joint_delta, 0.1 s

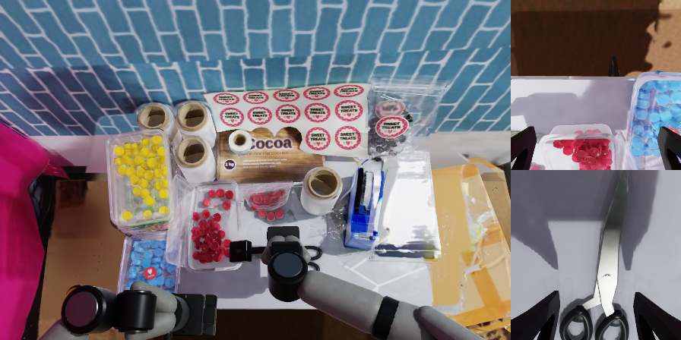R joints -48 20 -72 -93 -16 62 -63, 429 -21 32, 0 0 -100, 100 1 0, 54. L joints -4 73 -6 -142 -23 -51 -91, 307 166 141, 1 -5 -100, 2 100 -5, 89. Camera 280 5 978, 35 4 -93, 0 -100 -4

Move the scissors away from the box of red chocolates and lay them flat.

R506488502511499508503501 L501503504504502495504500
